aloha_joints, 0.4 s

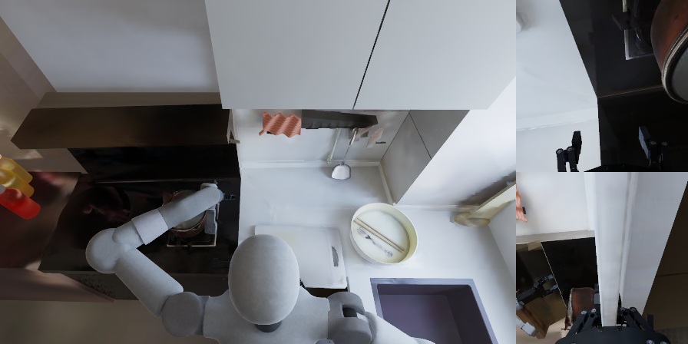R joints -24 52 -69 -104 136 -41 61, 197 -136 23, 94 33 -6, -7 0 -100, 15. L joints -105 52 106 -107 34 -34 -58, 497 193 218, 50 -5 -87, 11 99 1, 71. Camera -120 1 1307, 56 3 -82, 3 -100 -2
[-1.837, 0.910, 1.843, -1.862, 0.592, -0.587, -1.014, 1.00, -0.417, 0.909, -1.209, -1.820, 2.379, -0.720, 1.068, 0.21]

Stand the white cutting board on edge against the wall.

[-1.837, 0.910, 1.843, -1.862, 0.592, -0.587, -1.014, 1.00, -0.506, 1.055, -1.091, -2.116, 2.328, -0.757, 0.791, 0.00]
